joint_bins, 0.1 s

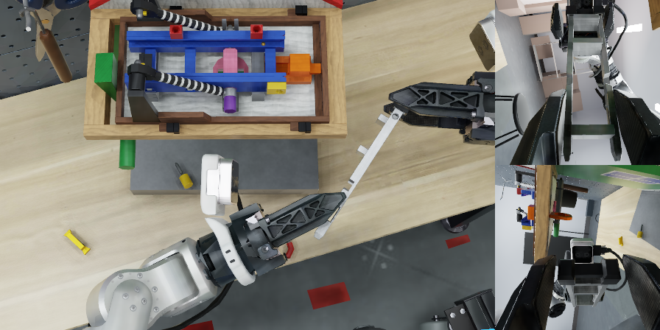R joints -46 -57 29 37 92 60 60, 293 -130 209, 34 94 -9, 13 -14 -98, 52. L joints -31 23 -24 16 -87 50 -39, 223 -49 187, 19 -96 18, -15 15 98, 35. Camera 116 59 791, 26 -6 -96, -24 -97 0

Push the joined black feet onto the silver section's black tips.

129 122 132 133 121 128 143 167 128 127 128 128 128 128 128 0
